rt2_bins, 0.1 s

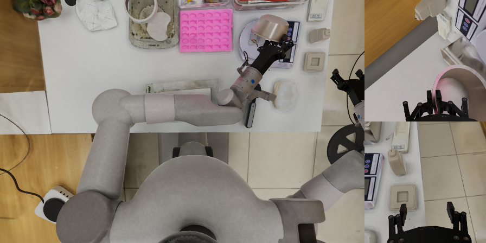R 318 -519 111, 71 -3 -71, -4 -100 0, 70. L 424 -273 168, 74 -64 -21, 22 53 -82, 7. Camera 304 -2 863, -19 5 -98, -2 -100 -5

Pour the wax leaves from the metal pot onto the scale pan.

0 128 128 128 128 128 128 0 129 136 134 123 136 130 255
